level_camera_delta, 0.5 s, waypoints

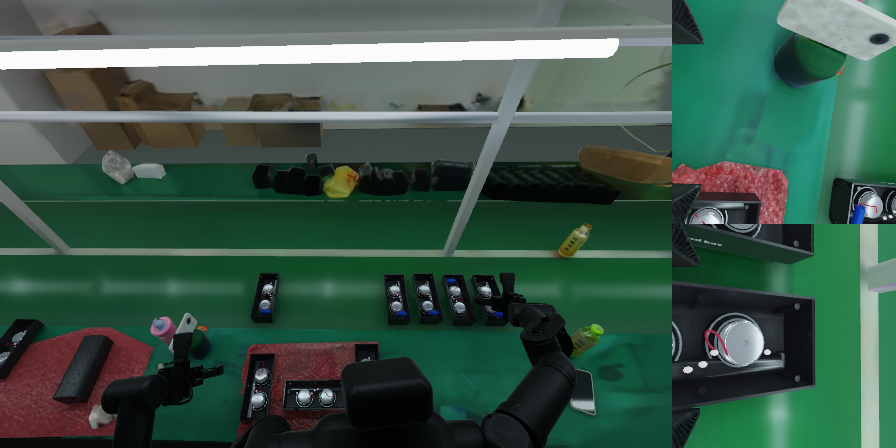R 634 1208 679, 2 79 62, 100 0 -3, 108. L -469 1071 347, -6 91 42, 99 0 14, 108. Camera 1246, -2 73 69, 100 3 0

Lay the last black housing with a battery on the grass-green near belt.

R499419472500499500501 L500500500501500500500
